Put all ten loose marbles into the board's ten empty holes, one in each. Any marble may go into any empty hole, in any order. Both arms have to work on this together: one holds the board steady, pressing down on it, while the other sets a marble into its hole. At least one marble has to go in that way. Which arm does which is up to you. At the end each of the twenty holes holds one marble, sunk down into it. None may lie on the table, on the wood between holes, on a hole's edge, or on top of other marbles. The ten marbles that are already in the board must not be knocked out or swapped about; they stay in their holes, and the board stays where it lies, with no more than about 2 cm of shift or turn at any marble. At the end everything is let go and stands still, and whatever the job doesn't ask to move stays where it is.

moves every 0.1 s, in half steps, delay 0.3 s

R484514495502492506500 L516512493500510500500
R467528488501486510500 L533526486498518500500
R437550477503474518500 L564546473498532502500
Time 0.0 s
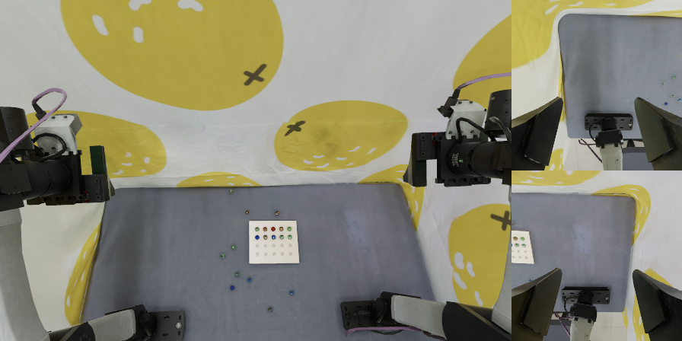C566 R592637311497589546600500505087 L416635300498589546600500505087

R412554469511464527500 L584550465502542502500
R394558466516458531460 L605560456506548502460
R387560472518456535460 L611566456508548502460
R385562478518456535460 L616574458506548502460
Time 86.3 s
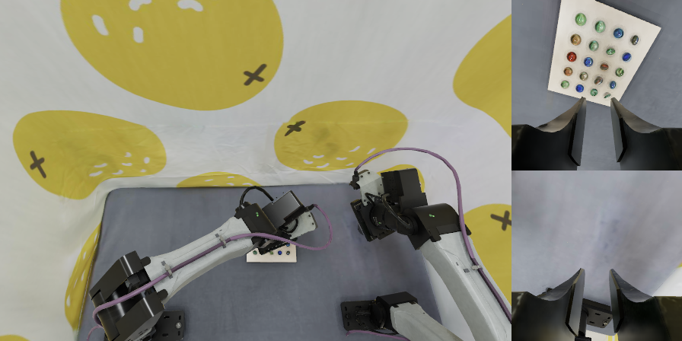C566 R574683293485594530590500544030 L504694287527596512540500408030

L379460509502440496500
L388466506502440498500
L414474501502450498500
L434482498502458498500
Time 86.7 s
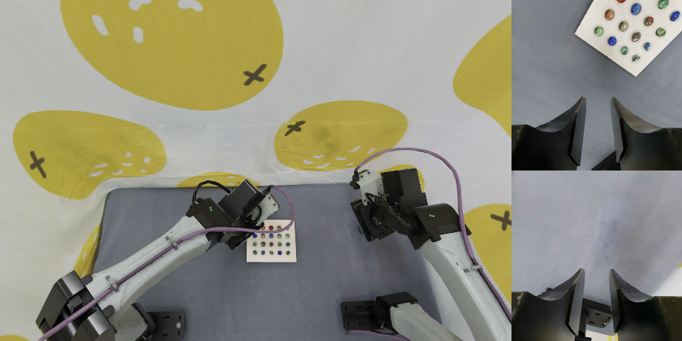C566 R574683293485594530590500544030 L485688289524595519564500423030

L460488496502472498500
L476490495500482498500
L484490495502488498500
L486490495502490498500
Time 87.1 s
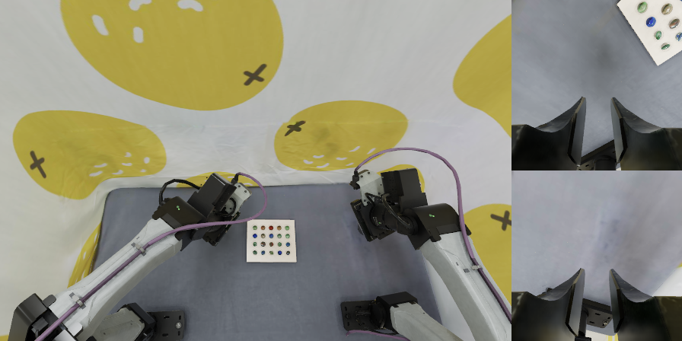C566 R574683293485594530590500544030 L474686290520595524577500437030

L488488497502490498500
L486490497502490498500
L490490497502490498500
L492494498502494498500
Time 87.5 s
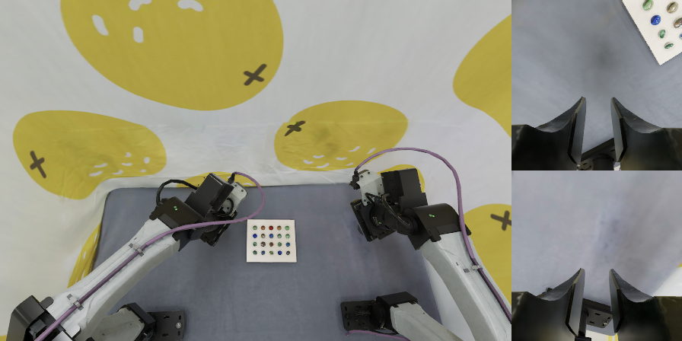C566 R574683293485594530590500544030 L474686290520595524578499438030

L496498498
hold
hold
hold
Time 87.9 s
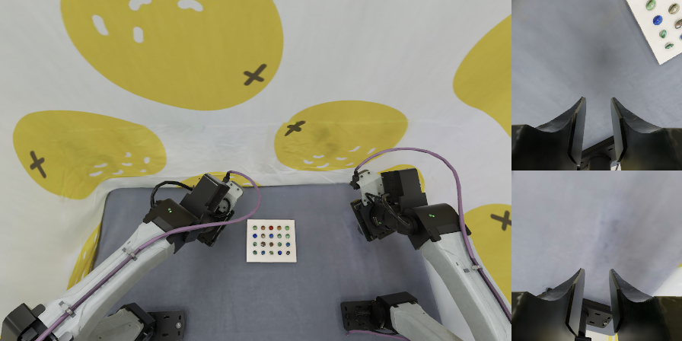C566 R574683293485594530590500544030 L472685290520595526581499441030

hold
hold
hold
hold
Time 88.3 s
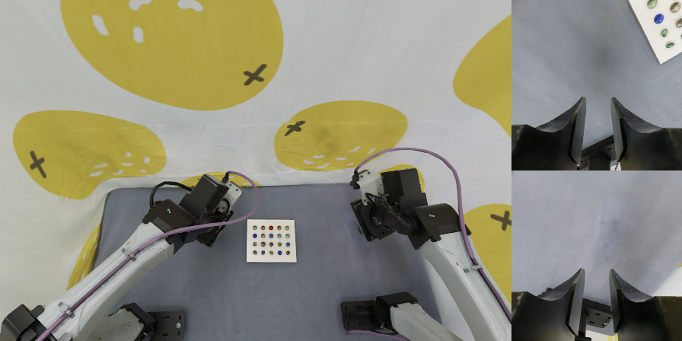C566 R574683293485594530590500544030 L472685290519595525581499441030

hold
hold
hold
hold
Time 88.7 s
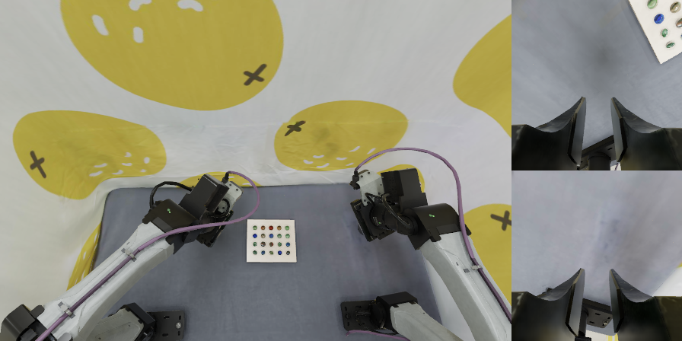C566 R574683293485594530590500544030 L472685290519595525581499441030

hold
hold
hold
hold
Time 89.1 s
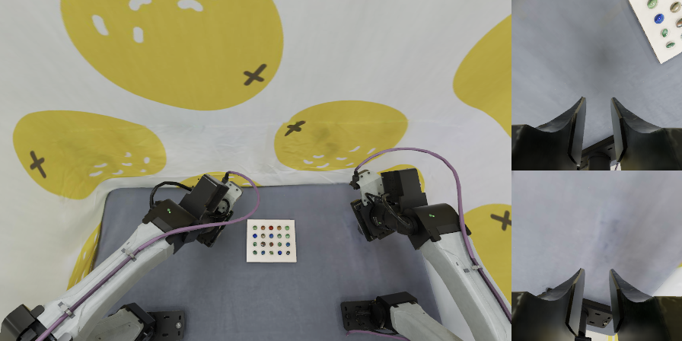C566 R574683293485594530590500544030 L472685289519595525581499441030

done
